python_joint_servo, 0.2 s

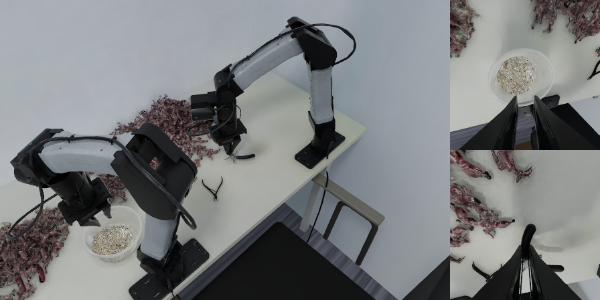R joints 54 104 69 -57 0 74, 183 -60 36, -3 -3 -100, -34 -94 4, 12. L joints 26 76 59 -80 8 32, 171 368 117, -5 -18 -98, -9 -98 18, 27. Camera -336 447 787, 50 -48 -72, -69 -73 0
right.servo_j([0.937, 1.820, 1.210, -1.003, -0.006, 1.286])
right.gripper.move(0.012)
left.servo_j([0.461, 1.332, 1.032, -1.396, 0.140, 0.558])
left.gripper.move(0.027)

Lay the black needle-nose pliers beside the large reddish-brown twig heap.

right.servo_j([0.898, 1.726, 1.262, -1.126, -0.002, 1.253])
right.gripper.move(0.000)
left.servo_j([0.234, 1.249, 0.956, -1.323, 0.135, 0.322])
left.gripper.move(0.030)
